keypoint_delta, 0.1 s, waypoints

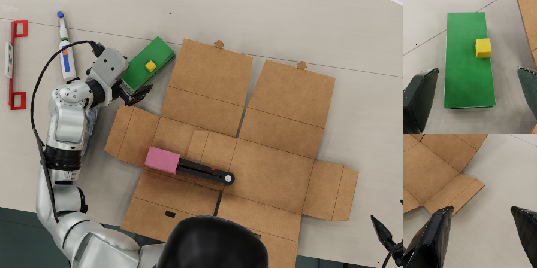R 321 795 39, -36 58 73, 90 0 44, 56. L -131 877 319, 60 58 55, 68 -2 -73, 76. Camera 922, 0 98 22, 100 0 0

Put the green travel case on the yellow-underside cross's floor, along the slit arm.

R498499500498502498507501501 L497498503501500504490498507
